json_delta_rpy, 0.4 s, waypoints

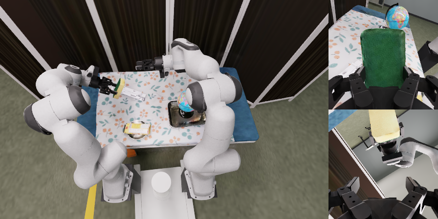R 575 110 336, -8 100 -1, -84 -6 55, 84. L 486 258 224, -8 -85 -52, -95 -10 31, 63. Camera -188 -35 1235, 46 -1 -89, -3 -100 -1

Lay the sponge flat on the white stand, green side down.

{"right": {"position": {"x": 4.6, "y": 6.0, "z": 0.5}, "rotation": {"roll": 1.2, "pitch": -2.8, "yaw": -0.1}}, "left": {"position": {"x": 63.2, "y": -63.5, "z": 73.6}, "rotation": {"roll": -27.6, "pitch": 10.0, "yaw": 8.4}, "grip": 0.73}}
